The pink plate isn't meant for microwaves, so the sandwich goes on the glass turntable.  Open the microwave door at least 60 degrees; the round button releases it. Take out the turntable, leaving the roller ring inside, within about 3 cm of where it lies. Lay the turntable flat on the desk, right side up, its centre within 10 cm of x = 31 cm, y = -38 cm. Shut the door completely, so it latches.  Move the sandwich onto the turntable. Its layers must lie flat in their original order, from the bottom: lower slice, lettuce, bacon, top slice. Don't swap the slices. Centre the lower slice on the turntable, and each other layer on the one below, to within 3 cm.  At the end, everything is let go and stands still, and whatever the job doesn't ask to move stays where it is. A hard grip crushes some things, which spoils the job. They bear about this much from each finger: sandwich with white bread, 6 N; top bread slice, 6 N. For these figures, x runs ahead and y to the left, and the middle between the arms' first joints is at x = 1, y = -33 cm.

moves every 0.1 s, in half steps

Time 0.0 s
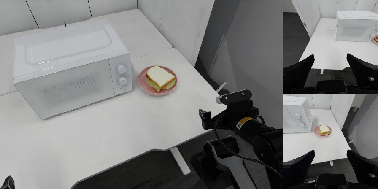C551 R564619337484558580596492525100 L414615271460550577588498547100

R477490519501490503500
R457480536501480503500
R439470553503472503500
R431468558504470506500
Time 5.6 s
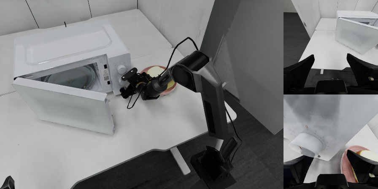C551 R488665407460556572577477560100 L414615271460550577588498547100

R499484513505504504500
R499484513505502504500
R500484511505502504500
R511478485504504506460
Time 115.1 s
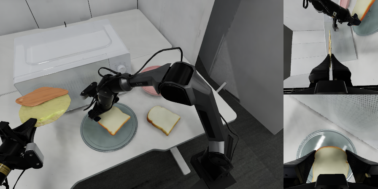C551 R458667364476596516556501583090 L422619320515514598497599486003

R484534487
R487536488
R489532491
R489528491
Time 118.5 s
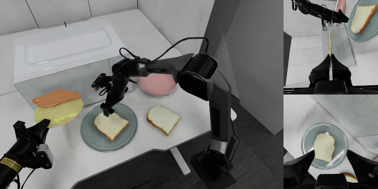C551 R469656365472596502536509593099 L429625322524517596495599484003

R552448506490478504500 L539522511499514497498
R556444506489476506500 L544526514499516497498
R549452503490480504500 L539522511499514497498
R550448503490480504500 L544522514498516499498
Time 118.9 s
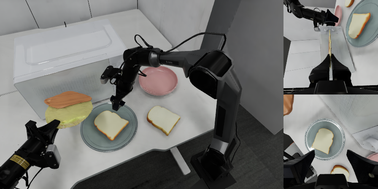C551 R478648367470595493524515596099 L435629324532519593493598482003

R555444503489476506500 L553524518498518499498
R542452504491482505500 L541518515499514497498
R527456502495484507500 L544514520501514498498
R517462501495488507500 L550516525501516498498
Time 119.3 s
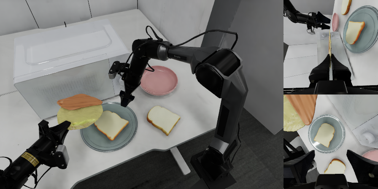C551 R485643368471595486516519597099 L441633326539521590492598480003

R509468499495488507500 L561520530502520501498
R504472500495492507500 L563522530503518499498
R497480497498494506500 L561520530503518499498
R491486496498498506500 L560518529503516499498
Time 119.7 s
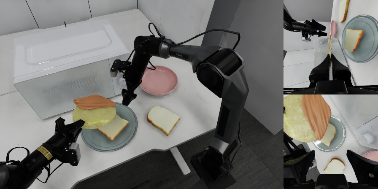C551 R486641367470594483511521597099 L452639330548523584489597479003

R486490497 L558516528503514499498
R483492495 L558516528503514499498
R484492496 L538510522503510497498
R483494493 L535508521503508497498
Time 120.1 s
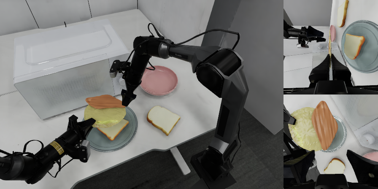C551 R485641367470594482510521597099 L460642334554524581488597479003

R483496495 L534506518503508497498
R482496497 L536506517503508497498
R484494498 L525502512503506497498
R487492501 L521502511503506497498
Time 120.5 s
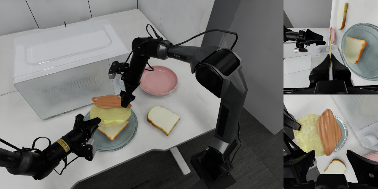C551 R485642366471594482510522597099 L464644336556524579487597480003

R488490502 L521502513503506497498
R488490502 L521502511503506497498
R488490502 L521500511503506497498
R491492501 L521500511503504497498
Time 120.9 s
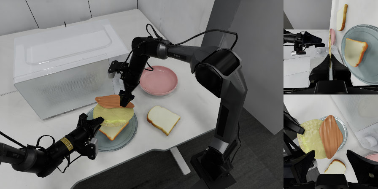C551 R484641366469593482510522597099 L466645337558524578487597480003

R494496500 L521500511504504500498
L518500509
L512498507
L507498505
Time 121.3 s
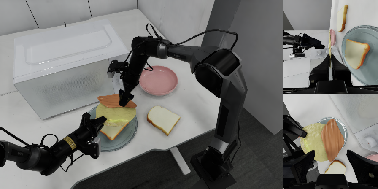C551 R483641366468593482510522597099 L468646338559524578486597481003

L505496504
L505498504
L506496502
L504496502
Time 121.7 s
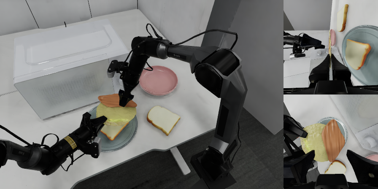C551 R483641366468593482510522597099 L468646339559523578487597481003

hold
hold
hold
hold
R489502506506486500500 L501500498502502501498
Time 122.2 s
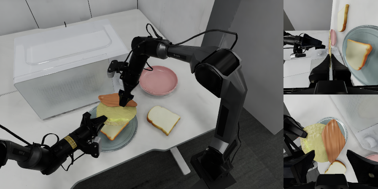C551 R483641366468593482510522597099 L469645339559522578487597482003

R476506512510474502500 L501500498503502503498
R469510513514466502500 L501500498504502506498
R477510510515466500500 L498502499502502505498
R484510508512470498500 L498502499502502505498
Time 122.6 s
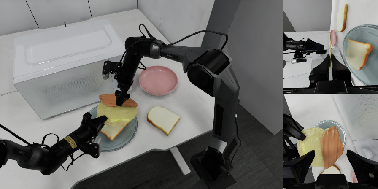C551 R477642367468593483497517598099 L469645339559522577485598484003

R491510507510478497500
R494514504506482496500 L497500501504502506498
R497514501505486493500 L497500501504500506498
R500514500505490493500
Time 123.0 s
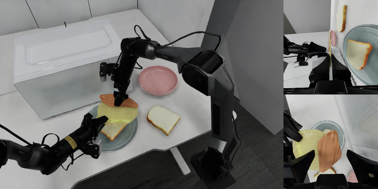C551 R474643368470594484488513598099 L469645338560522577482597486003

R503516499503492493500
R504514500503492493500 L495502502
R504510500502494494500 L495502502
R506504500502496496500 L495502502
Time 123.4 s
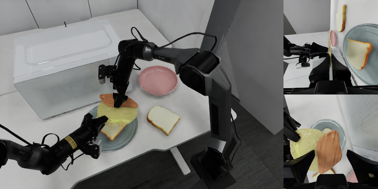C551 R474645368472595484486513598099 L469645338560522577481597487003

R506502500 L497502503
R508500501
R508500501
R506500500
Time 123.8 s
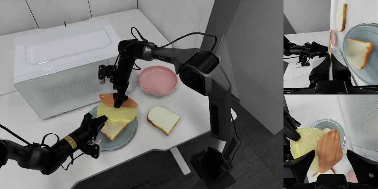C551 R474645368473595484485512598099 L469645339560522577482597487003

R506500500
hold
hold
hold
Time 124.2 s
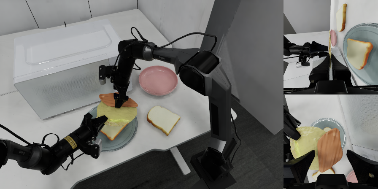C551 R474645368474595484484512598099 L469645339560522577482597486003

hold
R501502498
R502504494
R504506495
R505508493
R506508492
R505506493
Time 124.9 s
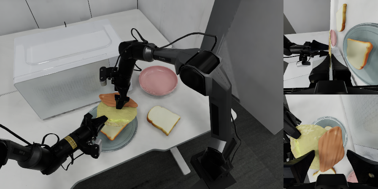C551 R475647367475595483484514598099 L469646339560522577482597486003

R502504494
hold
hold
hold
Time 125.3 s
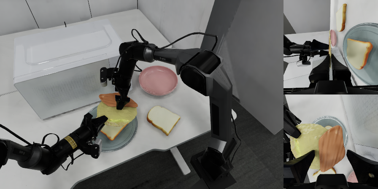C551 R476647367475595483484513598099 L469646339560522577482597486003

hold
hold
hold
hold
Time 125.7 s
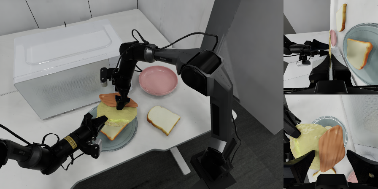C551 R476647367474595484485513598099 L469646339560522577482597486003

hold
hold
R498500499
R497502501
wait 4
R499504502
R499506502
R499506502
R500506500
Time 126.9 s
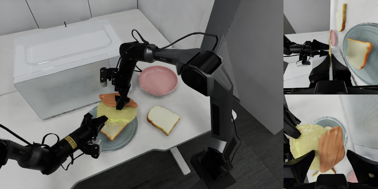C551 R475647367474595484484512598099 L469646339560522577482597486003

R500506500
R500506500
R500504500
R502502501
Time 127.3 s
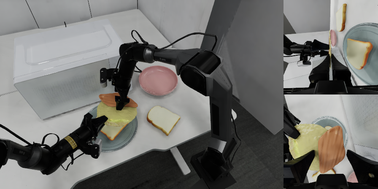C551 R475648367474595484484513598099 L469646339560522577482597486003

hold
hold
R500500500500500500495
R500500500500500500495
R500500500500500500495
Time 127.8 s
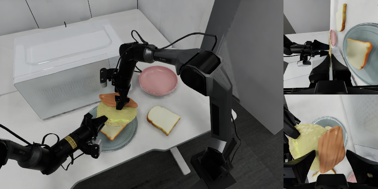C551 R475648367474595484484513598095 L469646339560522577482597486003

R500500500500500500495
R500500500500500500495
R500500500500500500495
R500500500500500500495
